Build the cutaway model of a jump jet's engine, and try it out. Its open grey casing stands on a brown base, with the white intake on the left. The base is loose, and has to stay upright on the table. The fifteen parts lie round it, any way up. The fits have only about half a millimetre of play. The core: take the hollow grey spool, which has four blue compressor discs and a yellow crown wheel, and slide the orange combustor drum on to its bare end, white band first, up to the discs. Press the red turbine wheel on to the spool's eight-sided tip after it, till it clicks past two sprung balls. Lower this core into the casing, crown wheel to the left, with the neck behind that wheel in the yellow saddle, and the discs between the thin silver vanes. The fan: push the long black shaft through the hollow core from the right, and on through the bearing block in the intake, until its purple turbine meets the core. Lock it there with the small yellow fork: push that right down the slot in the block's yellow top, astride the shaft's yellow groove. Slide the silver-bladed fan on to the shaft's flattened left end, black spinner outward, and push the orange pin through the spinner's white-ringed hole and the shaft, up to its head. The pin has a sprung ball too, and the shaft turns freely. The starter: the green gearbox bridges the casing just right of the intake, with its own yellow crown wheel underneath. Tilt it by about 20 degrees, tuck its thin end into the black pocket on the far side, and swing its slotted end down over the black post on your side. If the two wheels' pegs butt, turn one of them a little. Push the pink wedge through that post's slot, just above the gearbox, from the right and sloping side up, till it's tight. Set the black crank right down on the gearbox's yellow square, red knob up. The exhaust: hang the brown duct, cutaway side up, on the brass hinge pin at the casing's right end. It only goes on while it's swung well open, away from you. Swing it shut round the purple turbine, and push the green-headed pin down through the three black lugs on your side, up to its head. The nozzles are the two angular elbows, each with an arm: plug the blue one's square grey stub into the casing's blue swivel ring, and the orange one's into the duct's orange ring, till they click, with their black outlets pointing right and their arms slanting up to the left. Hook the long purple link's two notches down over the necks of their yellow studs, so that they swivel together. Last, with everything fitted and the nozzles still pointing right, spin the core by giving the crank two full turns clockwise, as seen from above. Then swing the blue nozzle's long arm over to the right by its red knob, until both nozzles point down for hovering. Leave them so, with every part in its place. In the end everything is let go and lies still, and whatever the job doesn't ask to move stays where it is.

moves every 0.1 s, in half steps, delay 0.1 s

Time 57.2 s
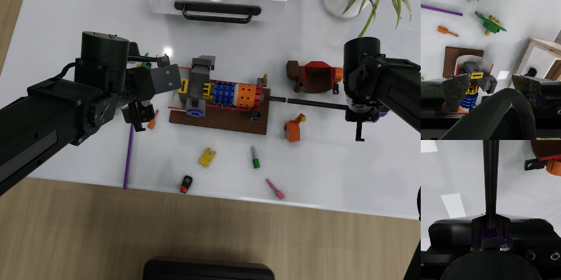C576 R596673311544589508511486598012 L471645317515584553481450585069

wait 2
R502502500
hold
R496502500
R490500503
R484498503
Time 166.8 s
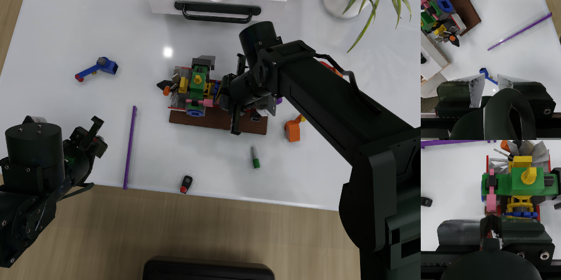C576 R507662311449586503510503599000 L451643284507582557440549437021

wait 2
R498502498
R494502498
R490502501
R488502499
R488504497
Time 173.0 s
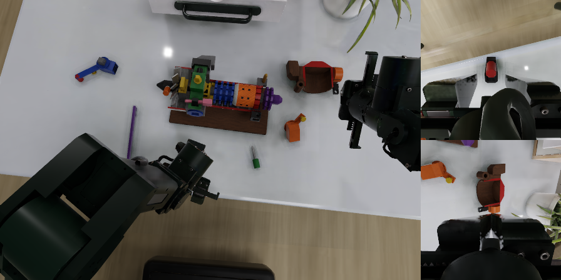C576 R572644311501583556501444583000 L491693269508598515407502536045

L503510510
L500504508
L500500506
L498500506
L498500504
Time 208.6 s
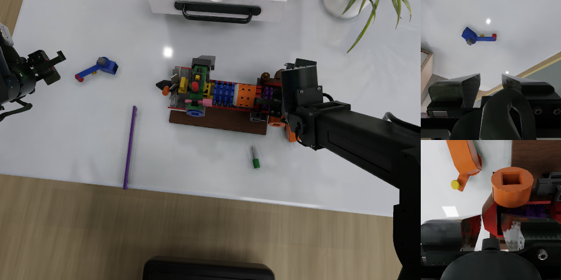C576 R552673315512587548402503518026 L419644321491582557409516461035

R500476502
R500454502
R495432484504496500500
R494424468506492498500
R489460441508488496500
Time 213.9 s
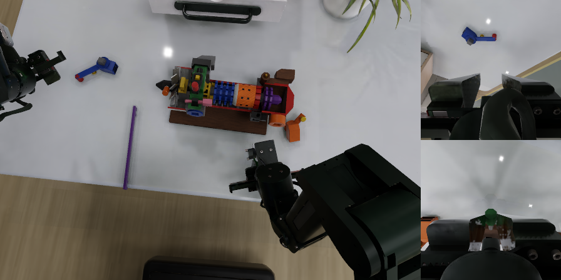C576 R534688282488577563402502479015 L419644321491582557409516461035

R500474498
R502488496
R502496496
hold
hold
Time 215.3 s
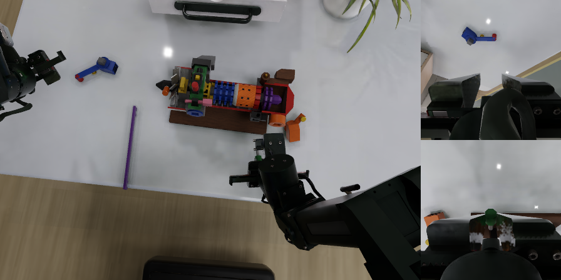C576 R534679281486584552401483500015 L419644321491582557409516461035

R498472492454546541490
R496472496454546541490
R496470500452546541490
R494466506454546541490
R496464506454546541490
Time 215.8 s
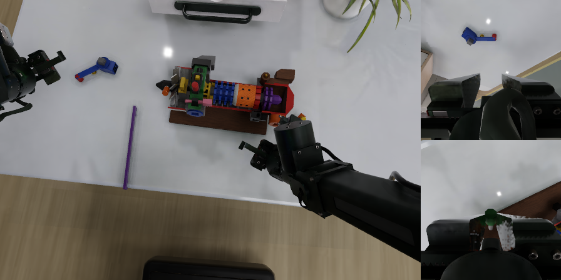C576 R533670283472591530419461544015 L419644321491582557409516461035

R495464510454546541490
R495462516454546541490
R495464518454546541490
R495466518452546541490
R495464524452546541490
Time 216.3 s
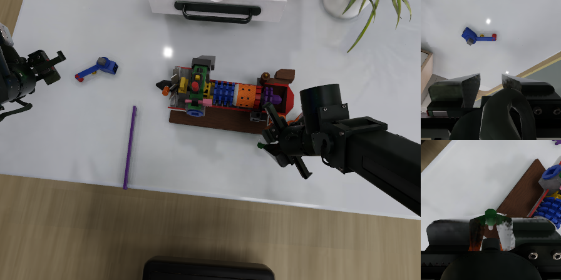C576 R532661289451586514456462582015 L419644321491582557409516461035

R496462528454544541490
R496460534454544541490
R496460538454546543490
R497466546456544540490
R497472552456540538490
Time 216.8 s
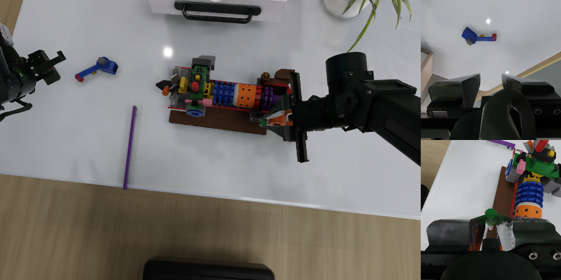C576 R532652300430571509498485599015 L419644321491582557409516461035

R498498544469526526490
R500520530483514515490
R499520512490504507490
R498506506496502504490
R498496502
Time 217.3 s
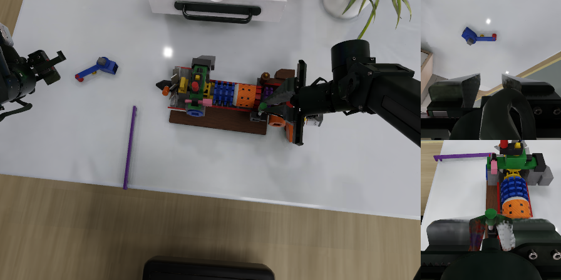C576 R532654307424565509511498599015 L419644321491582557409516461035

R498496502
hold
hold
hold
hold
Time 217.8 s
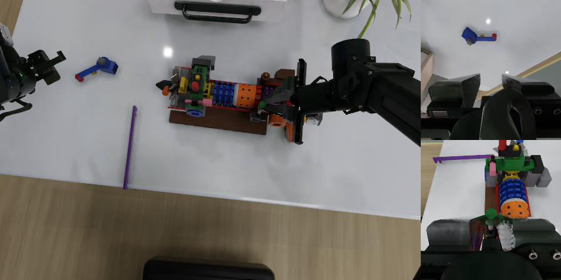C576 R532653307424564510511498599015 L419644321491582557409516461035

hold
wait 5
R500506500
R500512500
R500516500
R500516502
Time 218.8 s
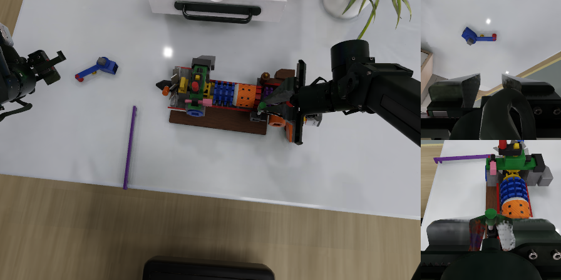C576 R532655307423564509511500599015 L419644321491582557409516461035

R500514500
R500514500
R500516500
R500516498
R500516498
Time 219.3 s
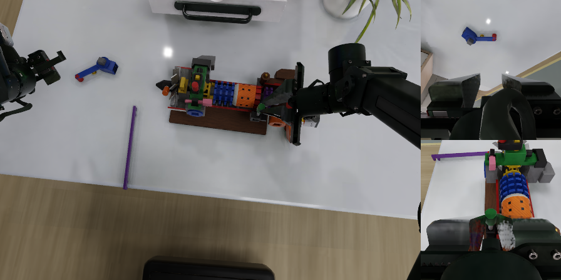C576 R532658307423564509512500599015 L419644321491582557409516461035

R500516500
R500516500
R500516500
R500516500
R500516500
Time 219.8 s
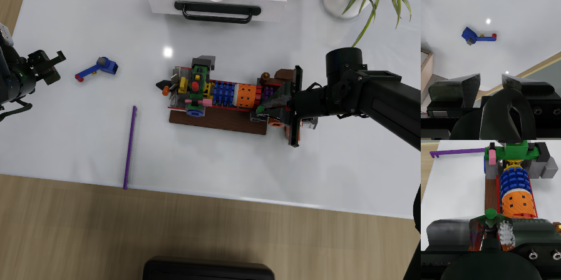C576 R532662307423564509512500599015 L419644321491582557409516461035

R500516500
R500516500
R500512500
R500510500
R500510500
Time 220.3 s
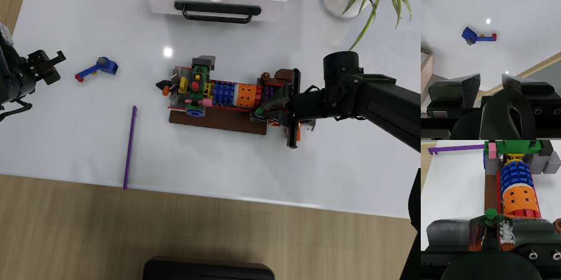C576 R532664307423564509512500599015 L419644321491582557409516461035

R500512500500498498490
R498512500
R498514500500498496490
R498518500500500494490
R500500500500500500490
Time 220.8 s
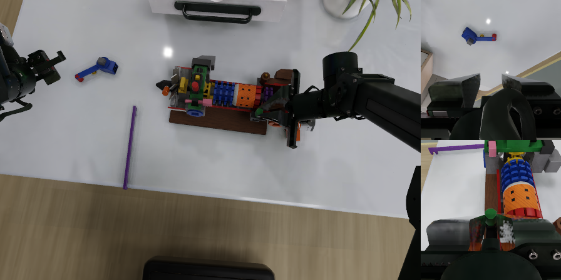C576 R532665307423563508511501599015 L419644321491582557409516461035

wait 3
R500502500500500500515 L509524520498518502500
R500502500500500500515 L518548539496536504500
R522484497500500500512 L529572558494556506500
R542464496 L534582568494568508500
R558448499513500479500 L536584570494570508500
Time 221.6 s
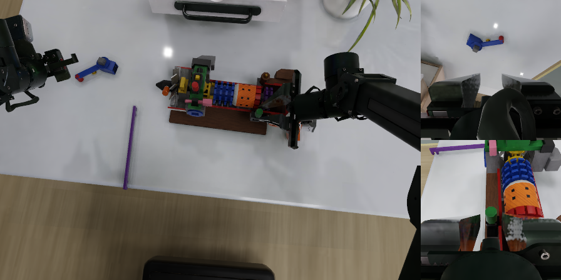C576 R535663306423563508512502599029 L423656332504583555401512489035

R562442505528500460500 L537584562492570508500
R549452509539500444500 L535580550492558506500
R543466514543502436500 L532576540494548504500
R539470516542502434500 L523568525494528500500
R541466520544502431500 L519558515496514498500
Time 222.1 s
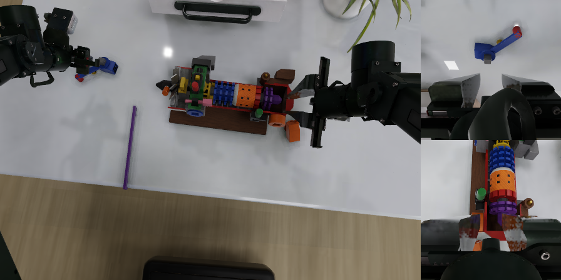C576 R546652308453583529508472596029 L429674345520586547404508528035

R545464522544504433500 L510534505
R543464522543504438500 L508516500
R537470520533502450500 L506504500
R529476516526502461500 L504504500
R519484511517500477500 L504504498
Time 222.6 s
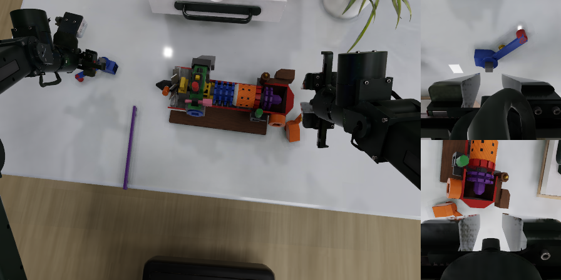C576 R553646310489585552493447584029 L429678346521586546405508529035

R510490507509500487500 L506506498
R508494506506500494500 L504506496
R508494504504500494500 L502504496
R506494504
R506494504
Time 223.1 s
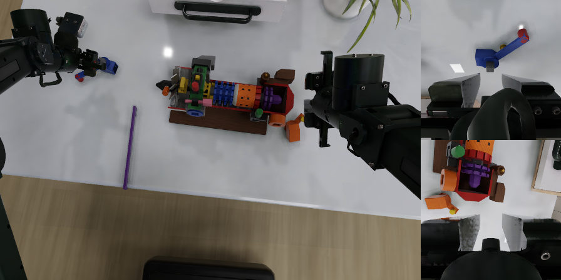C576 R554645311492583555490445583029 L430678346522586546405509530035

R504494504
R502496502
hold
hold
hold
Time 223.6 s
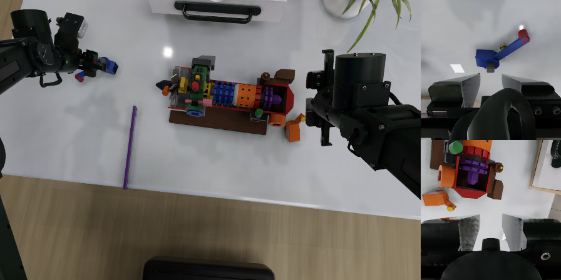C576 R554644311493583556489444582029 L430678346523586546405509530035

hold
L504512508
L507524516
L511534517
L511536517
L507526518
L503520514
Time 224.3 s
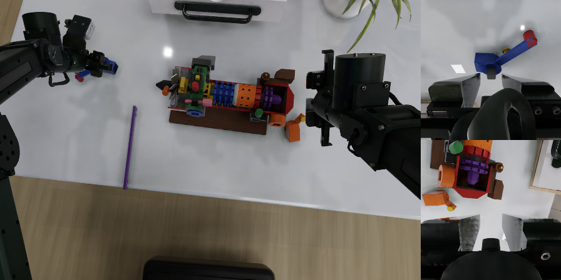C576 R554644311493583556489444582029 L432685349523586545405509531035

L500510508
L500504502
hold
hold
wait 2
L498500502500498502464
